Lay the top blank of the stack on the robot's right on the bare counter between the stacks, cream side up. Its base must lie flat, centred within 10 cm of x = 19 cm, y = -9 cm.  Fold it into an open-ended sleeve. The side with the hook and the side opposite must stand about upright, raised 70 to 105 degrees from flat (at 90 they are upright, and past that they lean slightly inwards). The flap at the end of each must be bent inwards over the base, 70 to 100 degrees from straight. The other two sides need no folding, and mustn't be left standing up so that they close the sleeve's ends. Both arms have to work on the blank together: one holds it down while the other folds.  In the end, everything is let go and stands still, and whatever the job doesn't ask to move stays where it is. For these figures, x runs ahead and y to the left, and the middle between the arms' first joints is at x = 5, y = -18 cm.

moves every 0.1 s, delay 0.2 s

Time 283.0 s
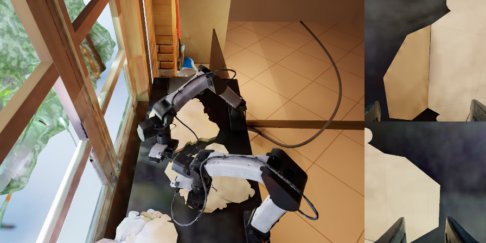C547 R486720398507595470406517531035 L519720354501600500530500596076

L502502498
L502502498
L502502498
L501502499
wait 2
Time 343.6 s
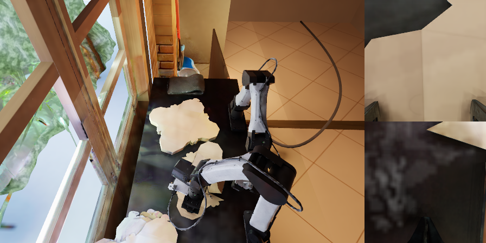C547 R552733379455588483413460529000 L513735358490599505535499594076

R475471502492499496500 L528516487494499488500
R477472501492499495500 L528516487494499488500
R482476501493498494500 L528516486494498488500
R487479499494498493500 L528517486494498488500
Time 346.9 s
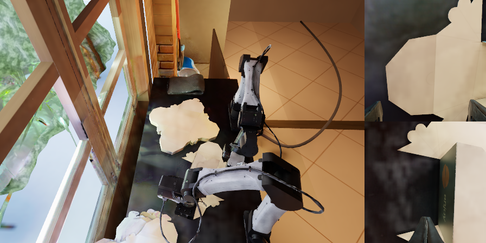C547 R548707382466590473408475530000 L509718349500594533529469590073

R502466513503503507500 L503476497518505490500
R502463513501502507500 L502473496520506490514
R502461515500502507500 L503470495523506488514
R501468510500502506540 L503471494522505488519
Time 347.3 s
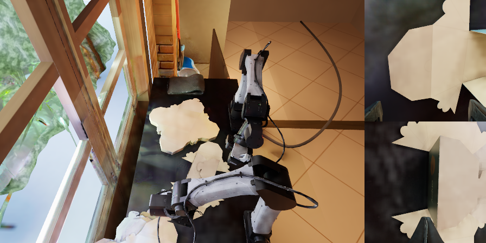C547 R549699386463590476409471530000 L508715346511588546529453584080

R501477506500502505540 L506474498519504490512
R500485502500502504540 L510475504516505492506
R500489500500502504540 L509476505514504493500
R500489498499502504540 L506477503513502493500
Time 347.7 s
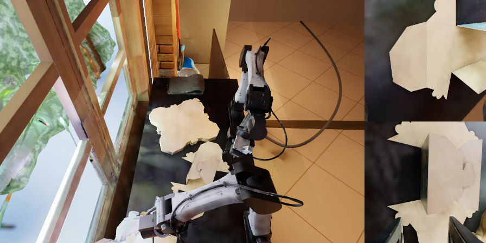C547 R549694388461589477410469529047 L507711342519579558527439575098

R500489497498502504532 L504478501513501492500
R500491497498502503516 L504479503511500493500
R499495499499502502507 L505481505509500495500
R499498499 L506482507507500496500
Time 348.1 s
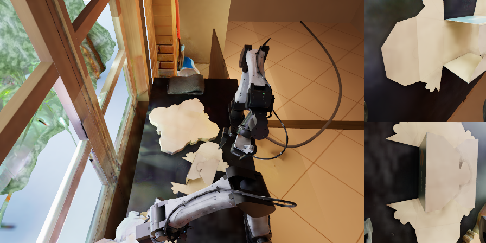C547 R549692388459588477411467530097 L506710340524574563526433569098

L505483507506499496500
L504484506505499496500
L503484506505498496500
L504487506504499496500
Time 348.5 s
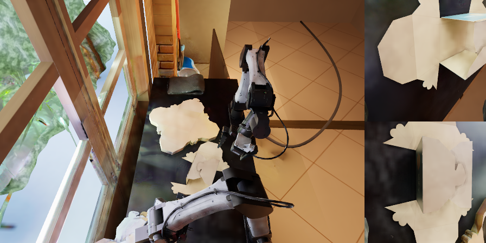C547 R549691388457587477412466532098 L507708340525572564526431568098

L505491504503499496500
L504495502502499497500
L502497501
hold
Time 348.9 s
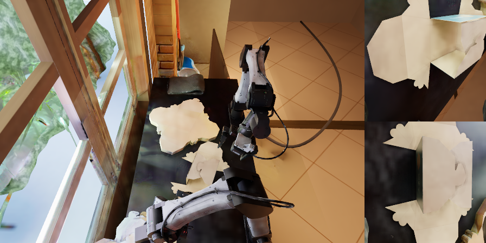C547 R549691388457587477412466532098 L508705342526569567523428565098

hold
hold
hold
hold
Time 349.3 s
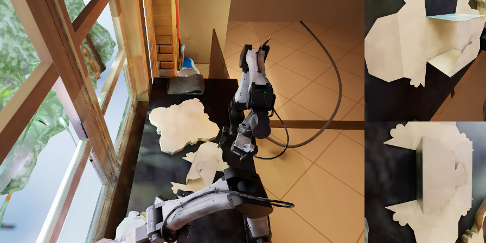C547 R549691388457587477412466532098 L508705342526569568522427565098

hold
hold
hold
hold
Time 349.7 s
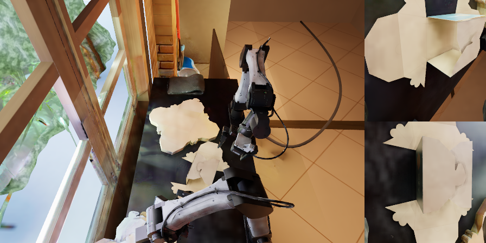C547 R549691388457587477412466532098 L508705342526569568522427565098

hold
hold
hold
hold
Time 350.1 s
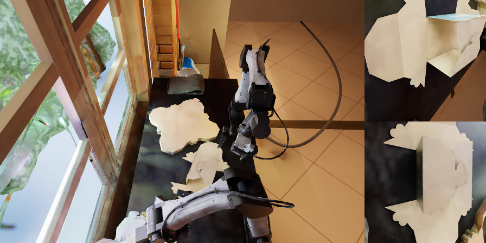C547 R549691388457588477412466532098 L508705342526569568522427565098

hold
hold
hold
hold
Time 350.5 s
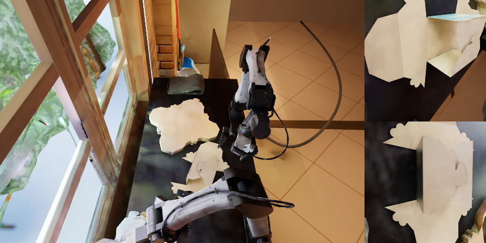C547 R549691388458588477412466532098 L508705342526569568522427565098

done
